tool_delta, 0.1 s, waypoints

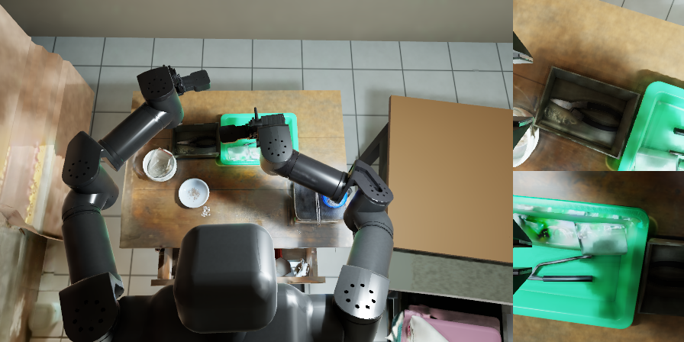R 30 1132 465, -4 97 24, -13 -24 96, 19. L -244 1092 521, 0 100 0, 35 0 -94, 50. Camera 1259, 1 95 30, 100 -1 0

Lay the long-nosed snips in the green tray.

done
